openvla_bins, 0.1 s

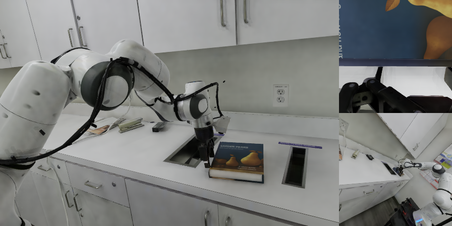R 171 208 954, 22 95 23, -36 29 -89, 88. Camera 506, -11 -95 -28

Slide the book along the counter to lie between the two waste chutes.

124 118 126 128 128 128 254
